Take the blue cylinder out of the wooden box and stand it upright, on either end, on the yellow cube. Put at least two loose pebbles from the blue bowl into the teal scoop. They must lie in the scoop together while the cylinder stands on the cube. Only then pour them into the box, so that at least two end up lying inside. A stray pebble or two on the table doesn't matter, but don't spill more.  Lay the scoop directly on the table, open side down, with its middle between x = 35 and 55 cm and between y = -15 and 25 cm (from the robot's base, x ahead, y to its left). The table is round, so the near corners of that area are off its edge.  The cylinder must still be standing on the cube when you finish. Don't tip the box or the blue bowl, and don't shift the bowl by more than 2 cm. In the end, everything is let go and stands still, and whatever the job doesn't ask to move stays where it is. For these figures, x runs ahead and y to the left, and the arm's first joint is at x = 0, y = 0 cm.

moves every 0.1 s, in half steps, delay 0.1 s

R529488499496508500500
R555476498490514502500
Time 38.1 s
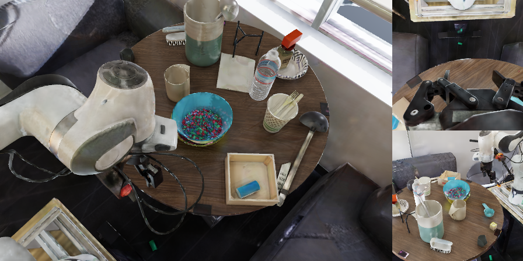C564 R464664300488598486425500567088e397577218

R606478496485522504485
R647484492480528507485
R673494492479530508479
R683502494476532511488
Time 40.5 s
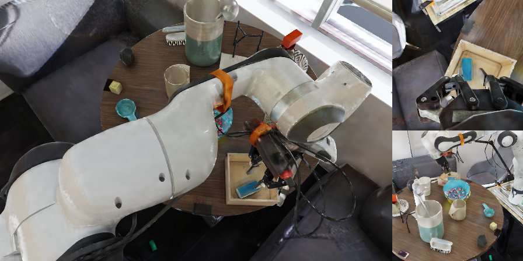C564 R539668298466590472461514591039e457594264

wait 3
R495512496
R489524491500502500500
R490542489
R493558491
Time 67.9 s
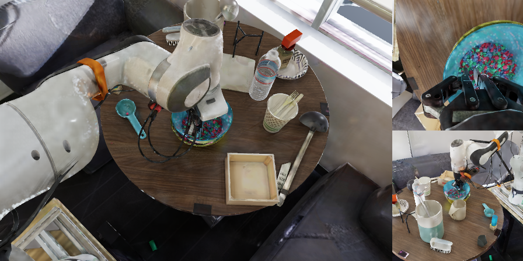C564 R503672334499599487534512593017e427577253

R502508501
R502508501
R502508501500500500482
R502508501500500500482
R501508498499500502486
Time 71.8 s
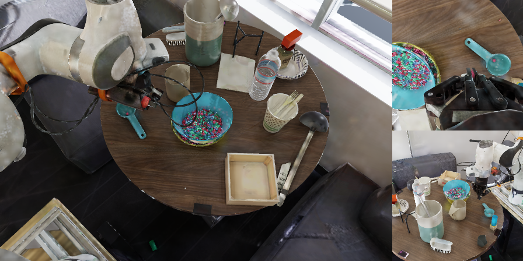C564 R462664352503600497404503529007e416574245

R411496534506416502493
R422502530504418502493
R432510527504418502493
R454518521504428502493
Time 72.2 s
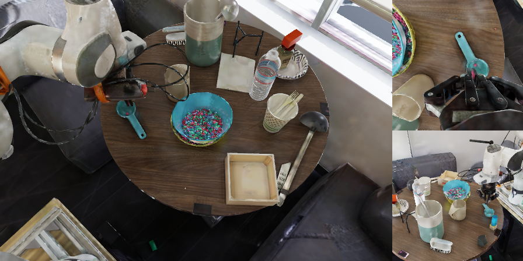C564 R450667356501600499401500486007e415574245

R471522518504438502493
R486518513502454501493
R492514514502464501493
R494502513504478500493
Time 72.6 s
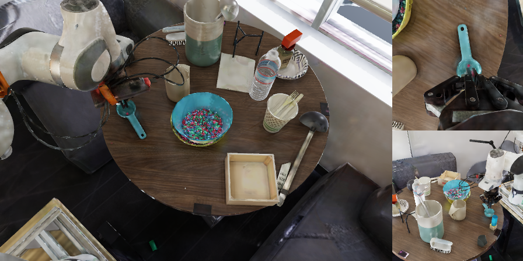C564 R446672357499600498410499457007e415575246

R494494515504488500493
R494488513504494500493
R494484513
R494484513
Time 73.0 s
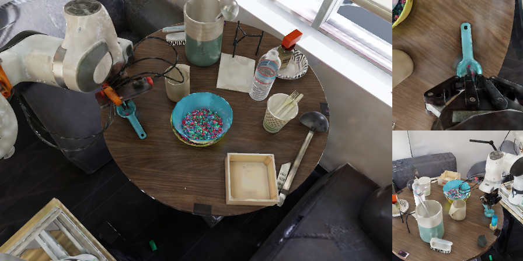C564 R446674357499600498413498451007e415575247

R495484511
R496484509
R497484507
R498486504
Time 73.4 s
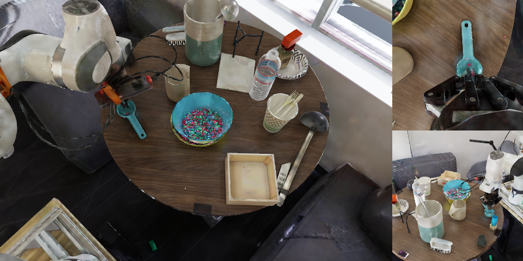C564 R445673358499600499413499450007e415575247

R500492500
R499496497
hold
hold
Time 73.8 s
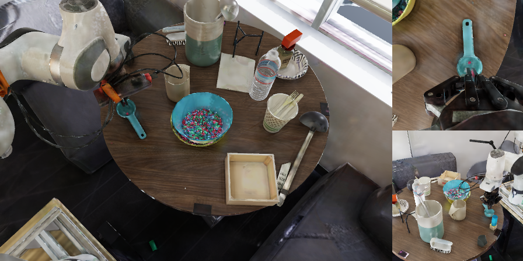C564 R445672359499600500413500450007e415575247

hold
hold
hold
hold
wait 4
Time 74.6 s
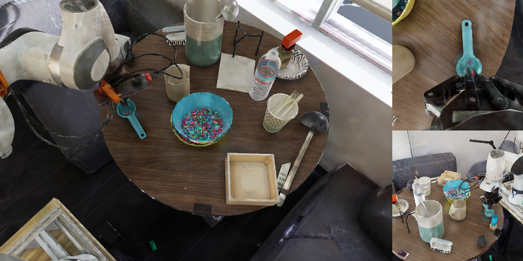C564 R445672359499600500413499450007e415575247

hold
R500518500
R500536500
R500550500
R502556505
R502544510
R503530512
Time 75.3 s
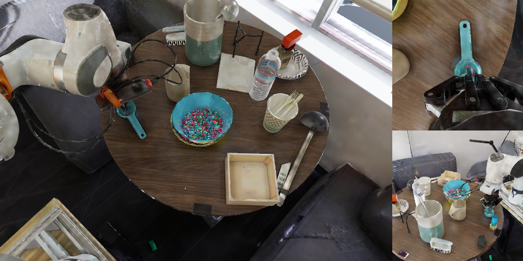C564 R445677357499600498413498450007e415575247

R503516512503500497514
R503508512505500498510
R503508512505500498509
R504508511
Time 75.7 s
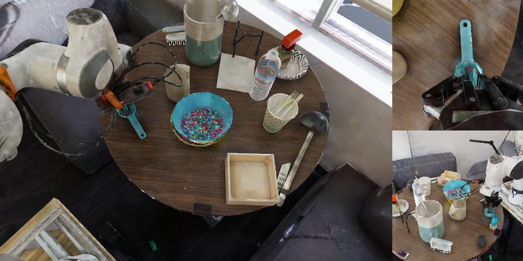C564 R445679358499600498413498450017e416575248

R503508508
R502506505
R503504503
hold
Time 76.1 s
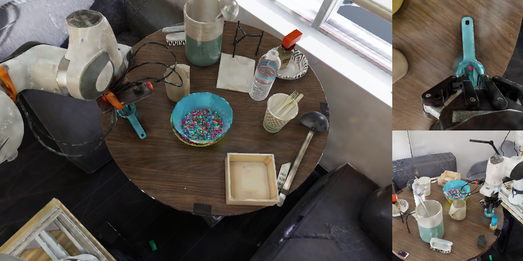C564 R445680358499600500413500450017e416575248

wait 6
R503474497505500504500
R505448493512498507500
R517442477531496518508
R526444459546494529508
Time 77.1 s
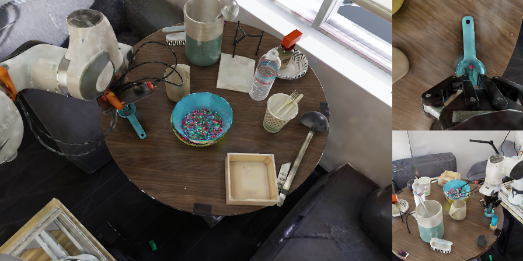C564 R445678359498600503413500450018e416575246

R536460437556494533512
R536476422559494534506
R529484419559492534514
R520488424559492534509
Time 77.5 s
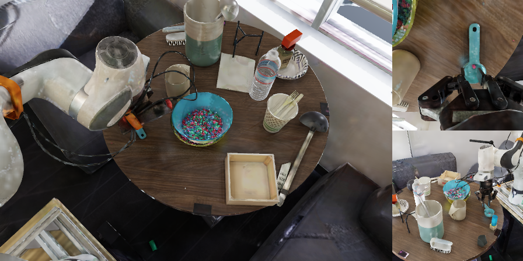C564 R452672354481594528414498449032e415574233

R511490439553492529507
R500492454546492524500
R490498474536492518500
R485504489530494515500
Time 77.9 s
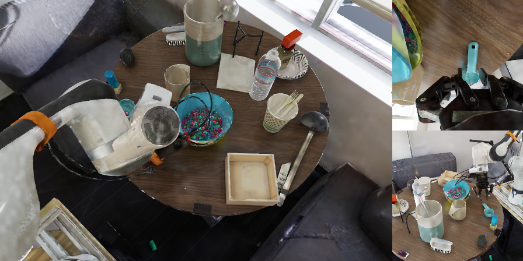C564 R457672344467581549415498447041e416575222

R483506499524494510500
R484510502520496509500
R488504503514496504500
R489498504510496502500
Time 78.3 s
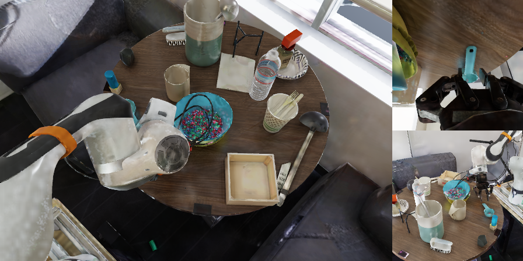C564 R457675343462573556416498446041e418576219

R491494505508496501500
R493492506506496501500
R493492506506498501500
R493492506506498501500
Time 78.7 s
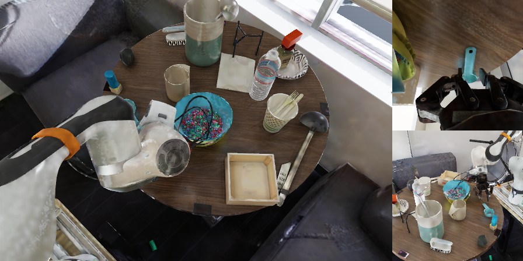C564 R456675343461572557416498445041e419576219

R494492504
R496494500
R498494499
R498496499
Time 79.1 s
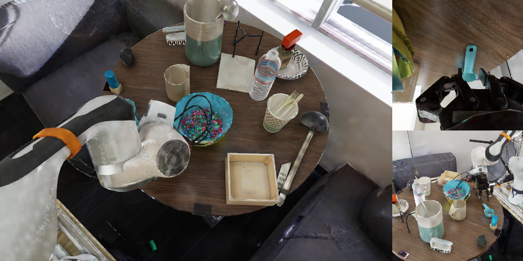C564 R456675344461571558417499444041e419576219

hold
hold
hold
hold
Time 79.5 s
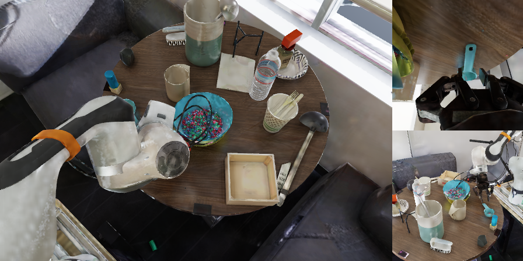C564 R455674343460571559417500444041e419576218

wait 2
R499520502
R497538503
R497550503
R500556504
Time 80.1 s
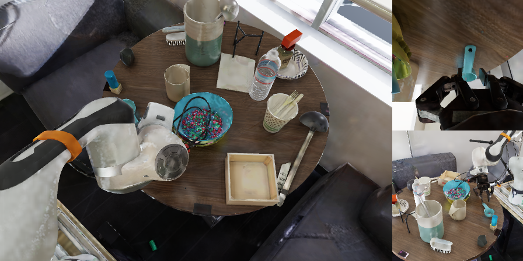C564 R455676343461570560417500445041e420576218

R504550506
R507542505
R507528505
R507518505
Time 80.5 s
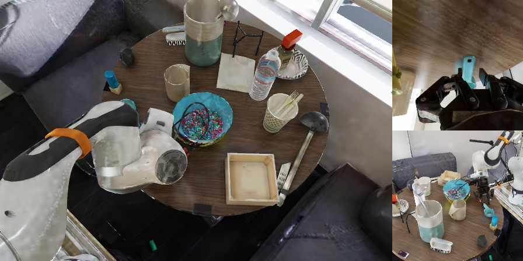C564 R454682343460570559417500445041e421576222

R507510505
R507506505
R507506503
R507506503
R507506505498500499460
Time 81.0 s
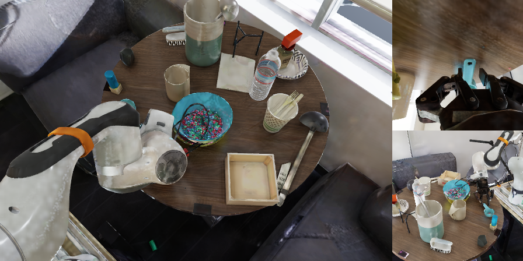C564 R454683343460570559417500444041e422576223

R507504505498500499460
R505502504500500500463
R505500504500500500472
R501500503500500500478
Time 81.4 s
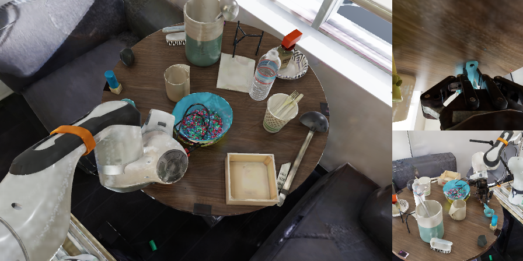C564 R455684344461571559417500445021e422575224

R499500502500498500479
R498500499499498502479
hold
hold
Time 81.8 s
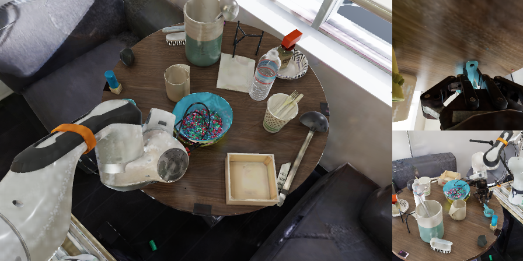C564 R455684344461571559417500444021e422575225

hold
hold
hold
hold
hold
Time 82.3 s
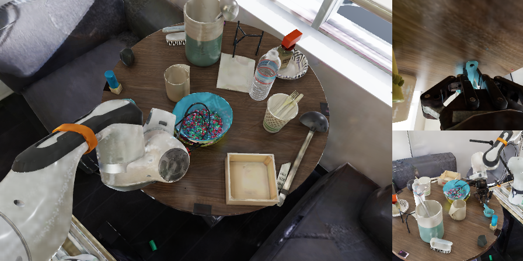C564 R455684344460571559417499444021e422575225

hold
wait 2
R501472492499508497490
R504442486495516496490
R504390476492532494490
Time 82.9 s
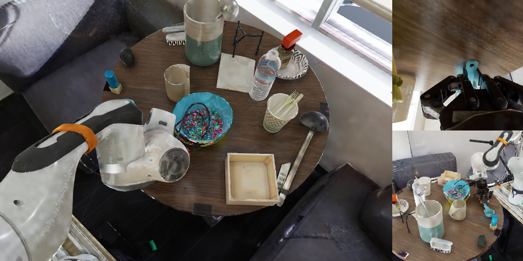C564 R455683344460571558417499445021e421576223

R503346467492544492490
R509330449491560490490
R515336430488572488490
R525380413485580489490
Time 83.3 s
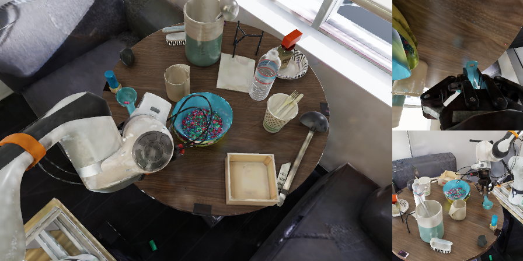C564 R457664342473576559408497462021e411578211

R533422403482584492490
R539458404478586495490
R546478409477588497490
R550484419477588499490
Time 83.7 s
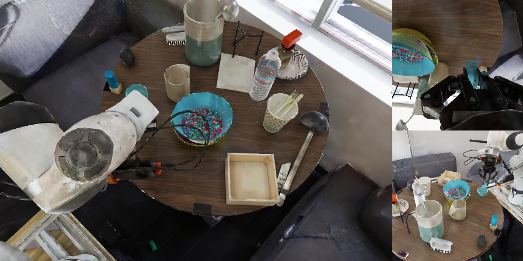C564 R461650331498582557400498500021e390585201

R553484427476588500490
R556482435477588503490
R560476441478588506490
R566472452479586508490
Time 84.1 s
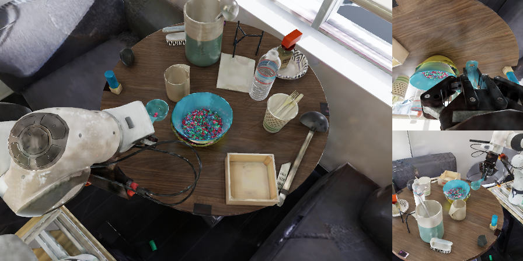C564 R468649322517589543409497541021e375588207

R570470458479586508490
R577472468480586511490
R582474477481586514490
R588474483484586517490
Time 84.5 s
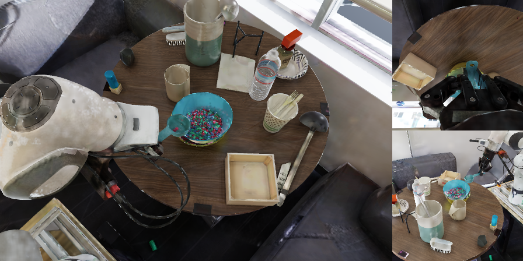C564 R477645315526593525434498575021e370587219

R594474488485586520490
R602474492489586521490
R606474496491586522490
R612474498494584524490
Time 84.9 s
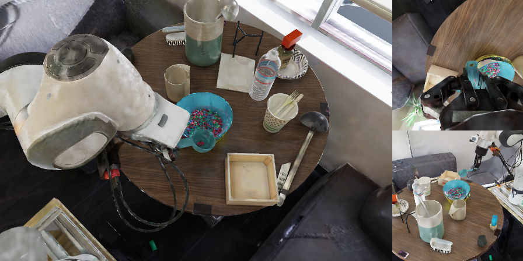C564 R489642311523597508471498596021e378581234

R616474498497584523490
R623474498499584523490
R627474498500584524490
R626484502503584523490
